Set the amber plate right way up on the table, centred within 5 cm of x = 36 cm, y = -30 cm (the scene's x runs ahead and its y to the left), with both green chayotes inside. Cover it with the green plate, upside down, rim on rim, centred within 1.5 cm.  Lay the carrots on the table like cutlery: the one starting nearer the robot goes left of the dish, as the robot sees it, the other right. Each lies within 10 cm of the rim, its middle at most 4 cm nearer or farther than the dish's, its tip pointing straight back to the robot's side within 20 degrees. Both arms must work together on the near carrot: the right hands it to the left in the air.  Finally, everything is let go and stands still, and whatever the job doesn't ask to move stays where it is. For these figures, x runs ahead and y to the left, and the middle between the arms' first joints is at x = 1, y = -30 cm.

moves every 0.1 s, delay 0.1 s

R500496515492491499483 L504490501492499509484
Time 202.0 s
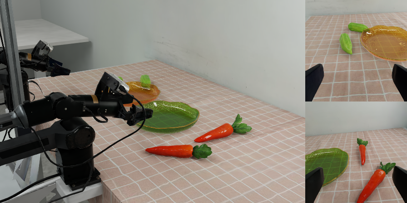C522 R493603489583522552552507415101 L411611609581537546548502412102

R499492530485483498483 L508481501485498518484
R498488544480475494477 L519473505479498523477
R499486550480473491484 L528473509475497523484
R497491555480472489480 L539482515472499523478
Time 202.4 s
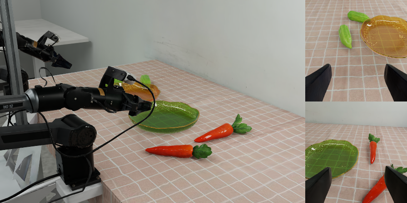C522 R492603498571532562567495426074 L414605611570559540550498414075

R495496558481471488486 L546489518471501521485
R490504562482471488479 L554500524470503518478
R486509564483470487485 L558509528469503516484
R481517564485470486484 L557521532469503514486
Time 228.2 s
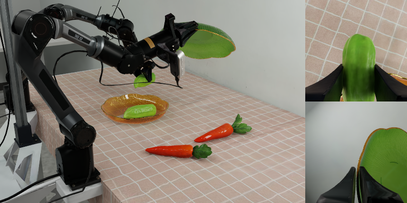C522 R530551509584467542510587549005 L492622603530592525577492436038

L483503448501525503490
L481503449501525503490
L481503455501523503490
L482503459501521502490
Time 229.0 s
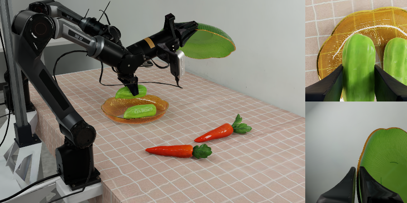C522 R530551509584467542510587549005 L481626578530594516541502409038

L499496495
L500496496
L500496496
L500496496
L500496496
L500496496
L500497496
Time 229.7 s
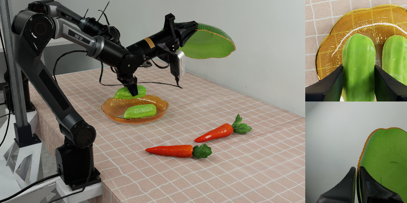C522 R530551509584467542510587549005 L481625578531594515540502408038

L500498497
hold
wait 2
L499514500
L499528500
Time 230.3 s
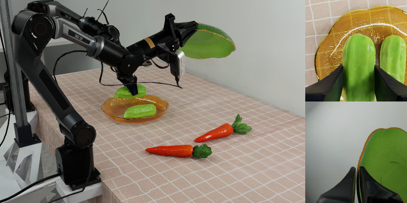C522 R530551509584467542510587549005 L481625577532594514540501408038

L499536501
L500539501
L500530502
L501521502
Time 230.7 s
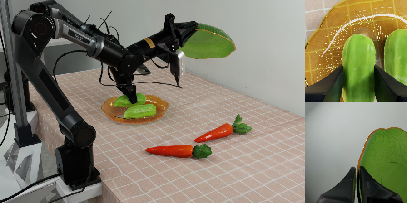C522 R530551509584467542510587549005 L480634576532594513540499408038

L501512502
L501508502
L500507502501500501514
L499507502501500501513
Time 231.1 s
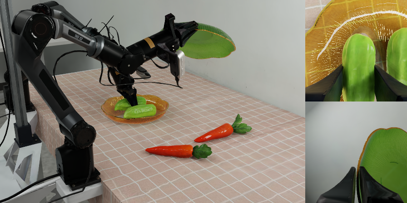C522 R530551509584467542510587549005 L481636576533594513540499408039

L499508503501500502510
L499507503
L499507503
L499507503
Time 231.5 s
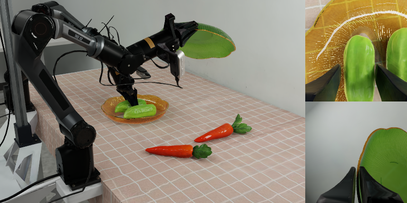C522 R530551509584467542510587549005 L481636576533594513540498408050

L496492502
L494476501501500501500
L505459510503505492500
L519444517505510483500
L531443527510517477500
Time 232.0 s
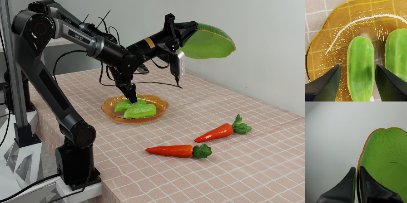C522 R530551509584467542510587549005 L481629577536592513537499407050

L535447537515521475500
L534453539520524475513
L531454537523525476513
L526455532525525477513
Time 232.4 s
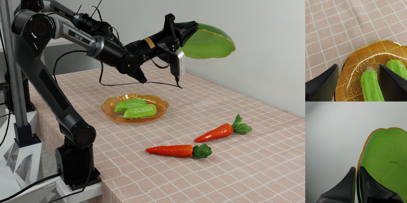C522 R530551509584467542510587549005 L492613588563577514514506401059

L522455528526525478508
L516457523527525479510
L512458520528525480507
R490499514500495499495 L507460515529524481510
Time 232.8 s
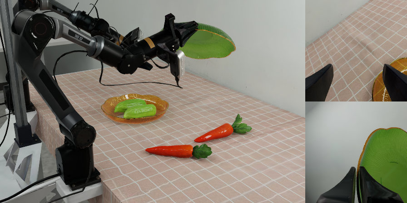C522 R530551509584467542510587549005 L499599597582555512491533406074

R481498528501489499495 L504461511530524482507
R472497538501485499495 L498464507530523482510
R469497539502484499495 L494466503530523482507
R466496538502483499495 L488469499530523482510
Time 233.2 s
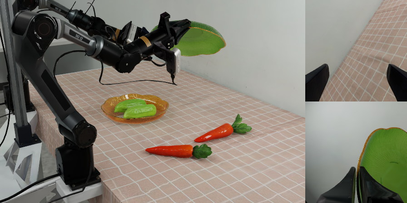C522 R524550517579466551505586550005 L500588601594535502477564427087

R465495536503484499495 L485471496530523483507
R463496534503483499495 L480474492530523483507
R462495533503483499495 L476476489530523483505
R461496530503484499495 L471479486530523482500
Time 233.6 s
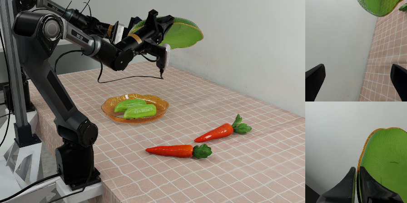C522 R513549529567464564496585552005 L496579600597519486477588459098

R461497529502484499495 L467481484529523482500
R463497525502485500495 L466484483526521483500
R467498521501487500495 L466487483522519485500
R473499516501489500495 L473491487516514489500
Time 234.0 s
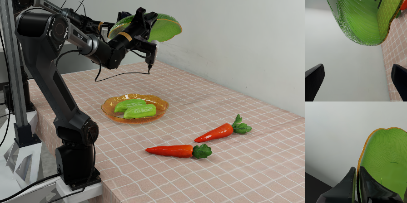C522 R500548538555462574488584553005 L486573595594508466490599494099

R477498513501491500495 L480494490511510492500
R483498509502493500495 L489497495505505496500
R488499506501496500495 L494499498502502498500
R493499504 L497500500
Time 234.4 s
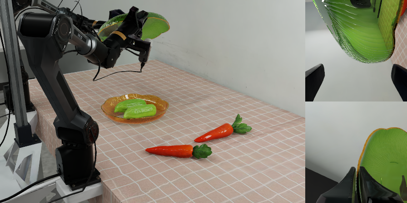C522 R493547542548461579483584552005 L480571592590504456499600507099

R496501503 L498500501
L499500502
L499500502
L498499502
L499499502
L499500502
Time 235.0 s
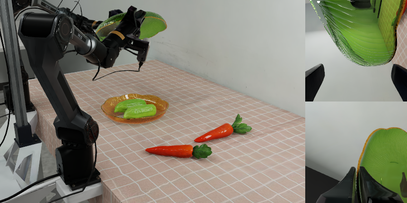C522 R492547543547460579482583552005 L480571592590504456499600507099

hold
hold
hold
hold
hold
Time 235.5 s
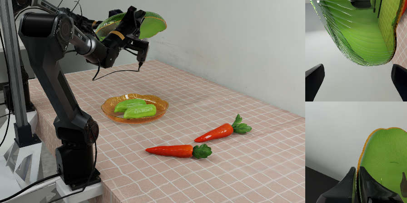C522 R492547543547460579482583552005 L480571592590504456499600507099

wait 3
L503500492
L507500484499500500500
L511500479
L513499478498499500500
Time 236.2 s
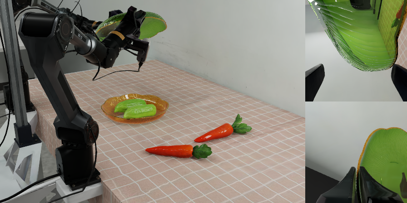C522 R492547543547461579482583552005 L480571589589504455499600507099

L511496485
L508493491
L505493497
L504492500
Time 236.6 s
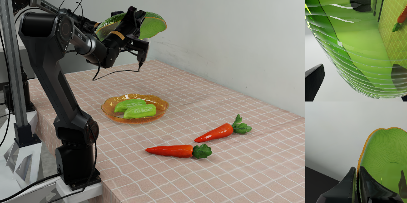C522 R492547543547461579482583552005 L482571584589504454498600506099

R500502499497500499514 L504495503500498499490
R501504498493500497500 L503498506500498499490
R501509498490500497500 L503500507500498499491
R501515499487500496496 L502502507500498498495
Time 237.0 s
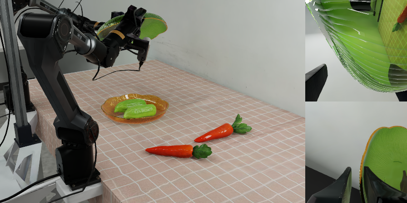C522 R492547543546461580483584551017 L483571584589505455498600506089

R501520501486500496500 L501504508500498498495
R501524501485500496500 L501507508
R501528501485499497504 L502509509499498500495
R501530501484499497500 L502510509
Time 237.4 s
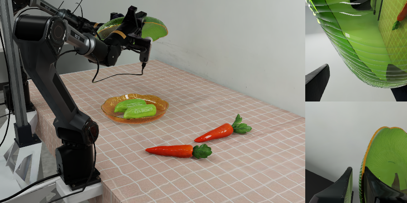C522 R493550543544468584487590542015 L482572585589504455499600507083

R501532501485499497506 L502511509498498500495
R501533501485499497500 L502512508
R502534500485500497506 L502513507499497499495
R502536501485500497500 L501513508499497499500
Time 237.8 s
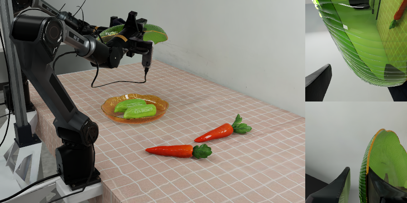C522 R493556543542476588491595530022 L481576587590504456498600506077

R503538502484500497505 L501514508499497499500
R504540502484499497500 L501514508499497499500
R504542502484499497506 L501515508499497499494
R503543502484499497500 L501516508499497499494
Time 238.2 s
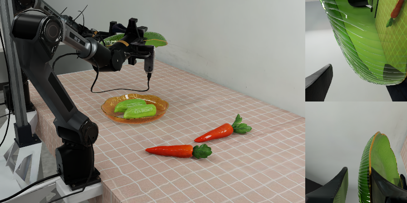C522 R493564544540484590496598519028 L481581588591504458498600506073

R503543502484499497506 L501517506499497499495
R503542502485499496500 L501517504500497499500
R503542502485499496506 L502517503501496500500
R502542502485499495505 L502517502502496500500
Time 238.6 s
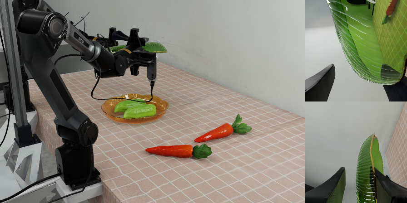C522 R494574545538495592499600506036 L480587590592505461498600507067

R502542502485498495507 L502519501503496501500
R502542502485498495505 L502521500504497501500
R501543502485498495507 L502522499504497502500
R501544502486498495505 L502524499505496502500
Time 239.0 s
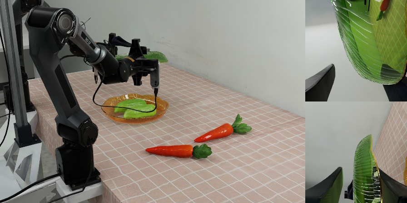C522 R495584546536505593504600493044 L480593590593507465496599511067

R501544502486497495508 L502525498505496503500
R500544502486497494506 L502526498506496503500
R499544503486497494509 L502526498506496504500
R499543503486497494507 L502526498507496504500
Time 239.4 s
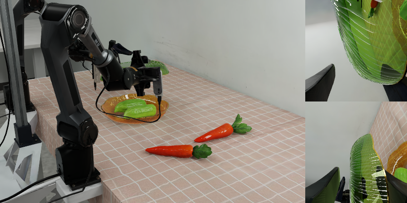C522 R496596548534514593510598482054 L479600590594512469493598517067

R498532500490497496500 L502519498505497503500
R497529501489497496513 L502520499505497502500
R497526502489497496512 L502521499504497502500
R497526503488497495506 L501521500504497503500
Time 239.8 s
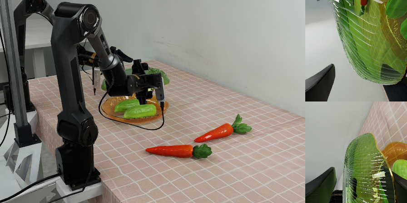C522 R497604550532521592515595473067 L479607590595517473489597523067

R497524503489498496513 L501518499504498502500
R497522502490498496513 L501515498503498502500
R498519501490499497506 L502514498503499502500
R499518500491499497500 L502512498502499502500
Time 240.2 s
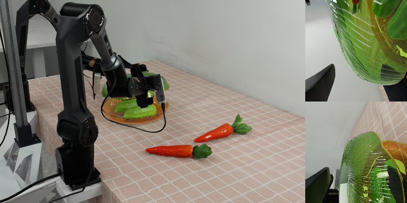C522 R496609552531526591521592466082 L479612590595521476486595527067

R498517500491499497500 L501512498502499502500
R498518500491499498500 L501512497502499502500
R497517500492499498500 L501512497
R497514498493499499500 L501509497
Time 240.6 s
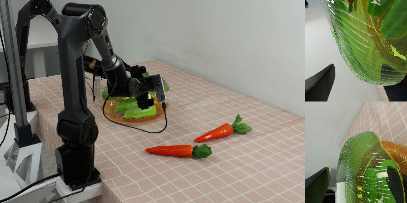C522 R496611553531530590524589462082 L479615590595523478484594529067

R497511497495499499500 L501506497
R498510497495499500500 L501503497
R498509497495499500500 L501502497
R498509497496499500500 L501502497
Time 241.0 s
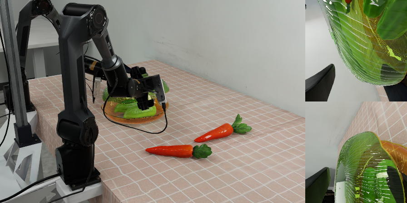C522 R496612553532531590524589460082 L479616590595524479483594529067

R498509497496499500500 L502502497
R498510496496499500500 L502501497
R497509497496499500500 L501501497
R497509497496499500500 L502502497
R497508497496499500500 L502502497
R498509496496499500500 L502501497
R497508496496499500500 L502501497
R497508497496499500500 L502501497
R497515500495497500500 L500505498505498502504
R498522504494496500500 L498509499509497505500
R498526506494494500500 L496511500512496507505
